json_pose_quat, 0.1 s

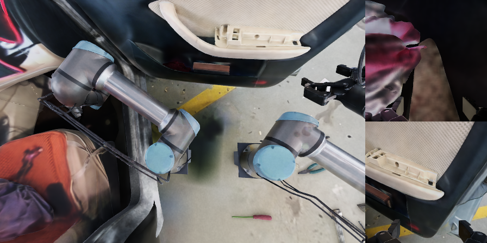R 251 -294 755, 73 22 -64, 33 -94 5, 87. L 550 827 319, 32 63 -71, 83 -55 -11, 88. Camera 24 6 1220, 20 18 -96, 3 -98 -18
{"right": {"position": [0.251, -0.294, 0.755], "rotation": [0.047, -0.891, -0.163, -0.421], "gripper": 0.087}, "left": {"position": [0.550, 0.827, 0.319], "rotation": [0.223, -0.824, -0.421, -0.308], "gripper": 0.088}}

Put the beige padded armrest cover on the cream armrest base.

{"left": {"position": [0.552, 0.830, 0.315], "rotation": [0.222, -0.824, -0.421, -0.307]}}
